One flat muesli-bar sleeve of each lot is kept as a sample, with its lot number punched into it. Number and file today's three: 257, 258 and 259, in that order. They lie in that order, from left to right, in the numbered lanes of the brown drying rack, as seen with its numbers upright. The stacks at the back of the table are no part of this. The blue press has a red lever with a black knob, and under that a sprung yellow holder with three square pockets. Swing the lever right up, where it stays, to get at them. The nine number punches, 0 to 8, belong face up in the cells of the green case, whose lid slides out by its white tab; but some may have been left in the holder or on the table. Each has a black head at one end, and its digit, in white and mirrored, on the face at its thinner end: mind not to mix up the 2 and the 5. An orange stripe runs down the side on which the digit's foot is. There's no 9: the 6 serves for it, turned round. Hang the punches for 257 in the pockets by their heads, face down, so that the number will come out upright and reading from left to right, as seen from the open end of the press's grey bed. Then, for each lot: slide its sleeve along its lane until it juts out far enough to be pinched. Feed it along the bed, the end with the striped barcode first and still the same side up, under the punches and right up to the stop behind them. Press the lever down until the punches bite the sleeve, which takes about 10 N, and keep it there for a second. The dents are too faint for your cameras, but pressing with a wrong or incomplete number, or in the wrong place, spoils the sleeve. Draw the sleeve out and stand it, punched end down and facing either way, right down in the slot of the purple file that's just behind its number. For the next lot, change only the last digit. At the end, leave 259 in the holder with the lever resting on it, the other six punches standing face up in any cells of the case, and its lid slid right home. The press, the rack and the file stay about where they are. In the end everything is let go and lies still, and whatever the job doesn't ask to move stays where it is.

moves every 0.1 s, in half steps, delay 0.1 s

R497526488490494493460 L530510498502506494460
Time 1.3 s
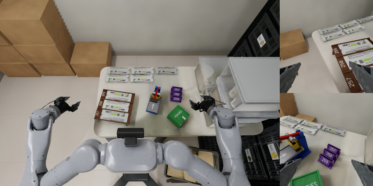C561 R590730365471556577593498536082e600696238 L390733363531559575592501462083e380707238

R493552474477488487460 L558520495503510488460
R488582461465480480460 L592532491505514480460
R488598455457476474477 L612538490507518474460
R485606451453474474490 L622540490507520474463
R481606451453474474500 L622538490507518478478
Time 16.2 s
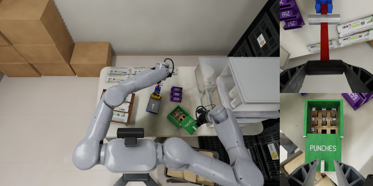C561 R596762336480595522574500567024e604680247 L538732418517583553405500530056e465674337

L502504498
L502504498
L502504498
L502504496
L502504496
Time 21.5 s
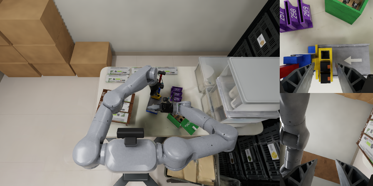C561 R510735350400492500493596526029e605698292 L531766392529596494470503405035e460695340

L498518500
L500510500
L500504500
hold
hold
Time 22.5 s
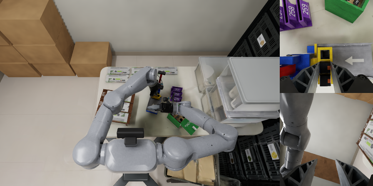C561 R510735350400492500493596526029e605698292 L530769392529596493470503405018e461696340

L500500500500500500483
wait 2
L500494500
L500486500
L500470500
L500456500
L500442500
L500434500
L499416488497498486490
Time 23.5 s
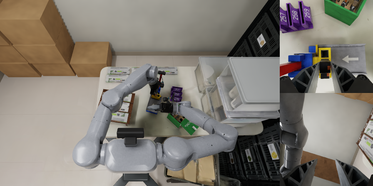C561 R510735350400492500493596526029e605698292 L530760391528596493470502405018e457693341

L499404474495496474490
L490426464492492458490
L491454452489492446490
L473478443489492445490
L465482442491492444490
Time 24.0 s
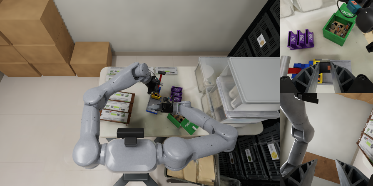C561 R510735350400492500493596526029e605698292 L530744383558581490476505403018e432695341

L451484443493492442490
L439486443497492442490
L423490444499494442490
L415490442501494444490
L403494445503494446490
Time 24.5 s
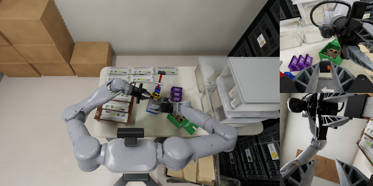C561 R510735350400492500493596526030e605698292 L515738367593535493487515402018e398717321

L399492443505498446490
L397494443503498446490e442530389
L397492439503500446490e459526398
L425494448502500454490
L454498460502500464490
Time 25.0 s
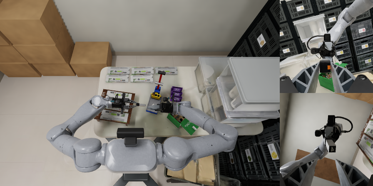C561 R510735350400492500493596526030e605698292 L493734353599491492495525403018e384724298

L495498478501500480490
L524504497
L522498499
L508496498
hold
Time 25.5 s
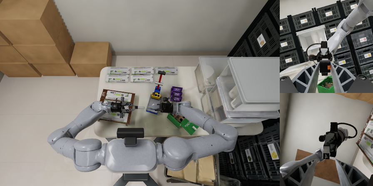C561 R510735350400492500493596526030e605698292 L493734349597479493498526403018e384727294

hold
R488496501
R476494503
R468492500
R470492500
R476494499
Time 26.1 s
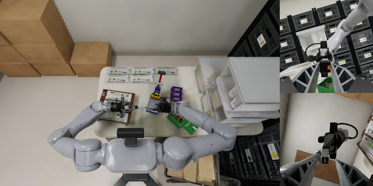C561 R506735350400493501493597525030e605699293 L493734349597479492498526403018e384727294

R482494499
R490496501
R496496500
hold
hold
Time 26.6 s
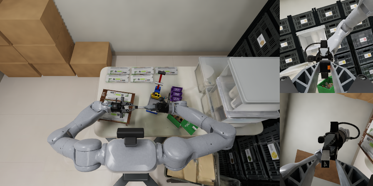C561 R503735350400492500493597525030e604699294 L493734349597479493498526403018e384727294

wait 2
R500498500502500500471
R500498500502500500471
R500500500500500500484
R500500500500500498488
R500500500500500498488
